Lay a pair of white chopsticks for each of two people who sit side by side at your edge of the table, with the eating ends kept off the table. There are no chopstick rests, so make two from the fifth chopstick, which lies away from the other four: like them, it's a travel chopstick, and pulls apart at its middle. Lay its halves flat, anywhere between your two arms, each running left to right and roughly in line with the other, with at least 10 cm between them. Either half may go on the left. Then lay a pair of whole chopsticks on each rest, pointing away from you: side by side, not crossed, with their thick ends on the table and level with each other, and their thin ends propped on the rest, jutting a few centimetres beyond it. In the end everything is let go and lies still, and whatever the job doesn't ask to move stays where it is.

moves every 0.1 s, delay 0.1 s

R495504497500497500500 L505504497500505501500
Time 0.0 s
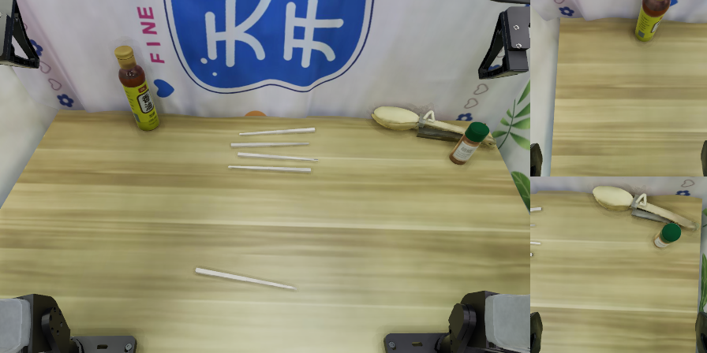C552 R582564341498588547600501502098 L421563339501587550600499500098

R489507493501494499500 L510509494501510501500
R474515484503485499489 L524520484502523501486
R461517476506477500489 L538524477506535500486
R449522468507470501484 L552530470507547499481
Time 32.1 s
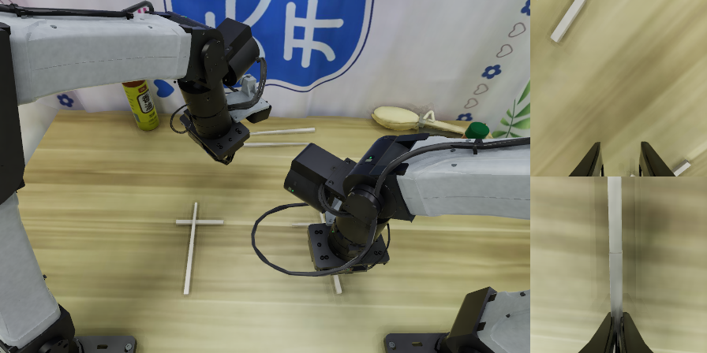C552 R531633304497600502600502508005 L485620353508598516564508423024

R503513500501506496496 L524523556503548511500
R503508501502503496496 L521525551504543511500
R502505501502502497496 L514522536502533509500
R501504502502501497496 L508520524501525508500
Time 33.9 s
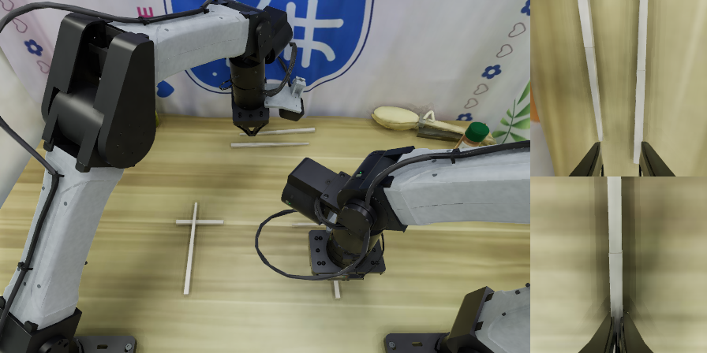C552 R532638304501600503600499501008 L496628378504598518506517402024

R499499500500500500513 L497522495497499503500
L496528493495499504500
R496493503502500503500 L496528493495499504500
R494487505505500506500 L496525493495499503500
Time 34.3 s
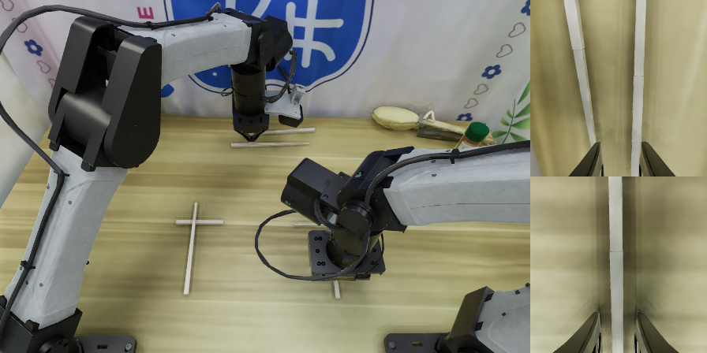C552 R532638304501600503600499501023 L495633377502599515505515401024

R490477508508500510500 L497518494497499502500
R488469510511500514500 L498514495498499502500
R489468509511500514500 L499509496
R491469508511500513500 L499507496
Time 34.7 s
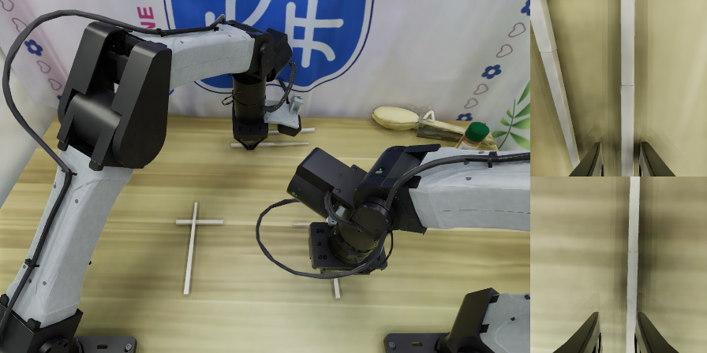C552 R529632306491599510600509501023 L495638376500599512505512401024

R494479505507500508500 L499507497
R497488503504500504500 L499507497
R499495502 L499507497
R499495502 L499507497
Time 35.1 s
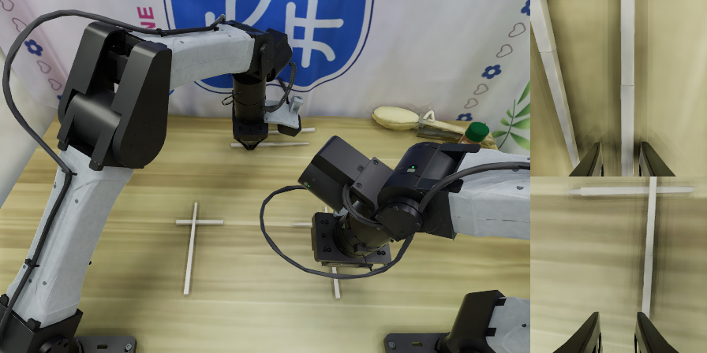C552 R528626307483597517599517502023 L495638376500599512505512401024

R499495502 L499507497
R499495502 L499507497
R499495502 L499507497
R499496502 L499507497
R499497501 L499507497
R499498501 L498507497
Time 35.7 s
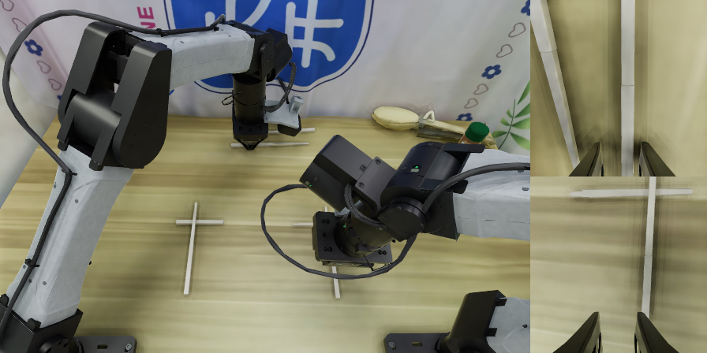C552 R528626307483597518598517502023 L495638376500599512505512401024

R499498501 L498507497
R499499501 L498507497
L498507497
L498507497
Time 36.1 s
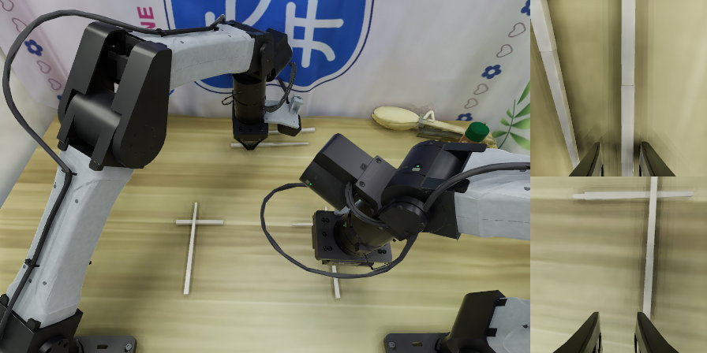C552 R528625308482597518598518503023 L495638376500599512505512401024

L498507497499500501476
L498507497499500501476
L498506497498500501494
L498506497
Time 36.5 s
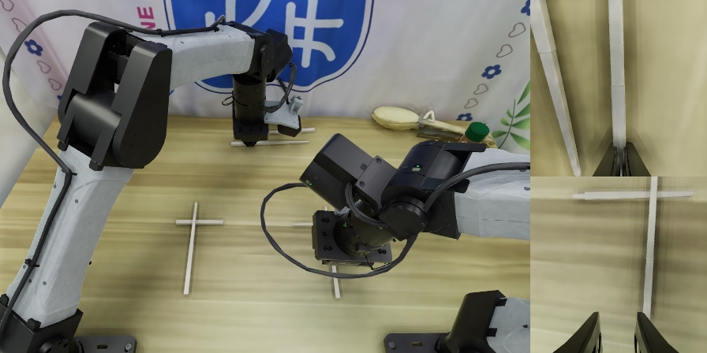C552 R528625308482597518598518503023 L495638376500599513505513401006

L499506497
L499505497
L499499498500500500496
L500493499501500500496
L501486500502500499496
L501479502504500498496
L501473503505500497496
L502467504506500496496
L502468504506500496496
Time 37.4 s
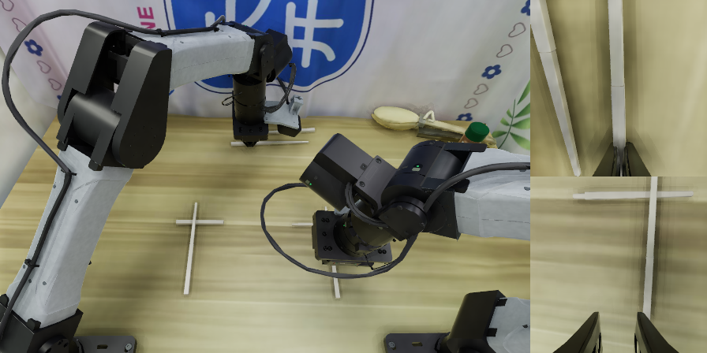C552 R528625308482597518598518503023 L495638376500599513505513401006

L503468504506500496496
L503468504506500496496
L504468504506500496496
L504468505506500496496
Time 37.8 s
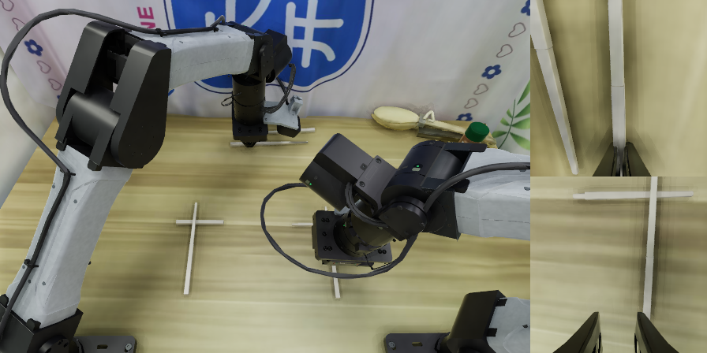C552 R528625308482597518598518503023 L494638376500599513505513401006

L504468505506500496496
L504469505506500496496
L504474504505500497496
L502484502503500498496
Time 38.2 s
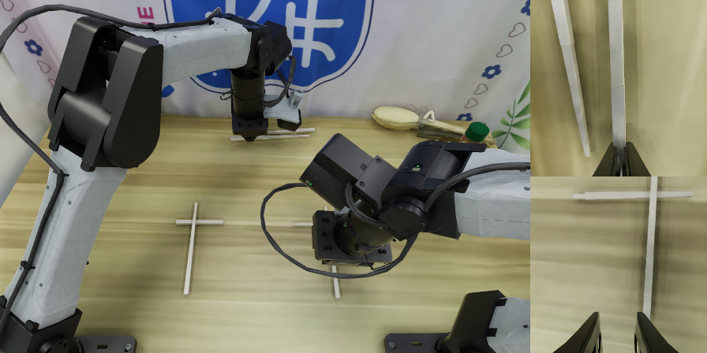C552 R528625308482597518598518503023 L495633377502599516506516402006

L501495501
hold
hold
hold
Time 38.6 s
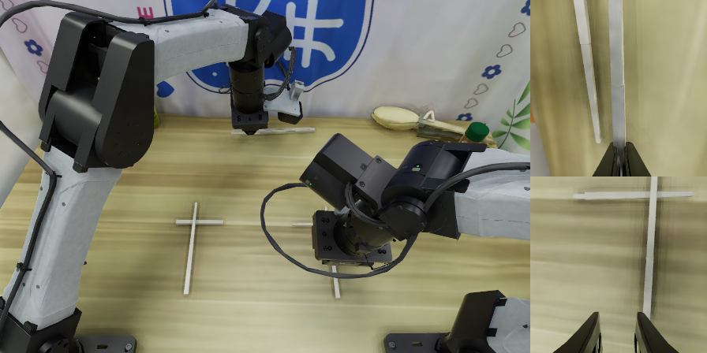C552 R528625308482597518598518503023 L495630377503598518506518402006

hold
L499496495
L498491490
L492485470497491497496
L488480453495483495496
R501499506501496500500 L486485438494469492496
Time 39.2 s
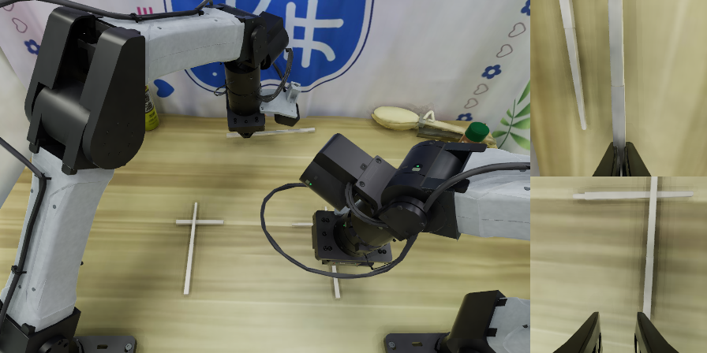C552 R528625308482597518598518503023 L492628372501599516510516402006

R502498513503493499500 L488493430492458490496
R505496529506482496500 L488502424490450489496
R508495543507473493500 L487507424490445489496
R511494555509463489500 L487507424491443491496
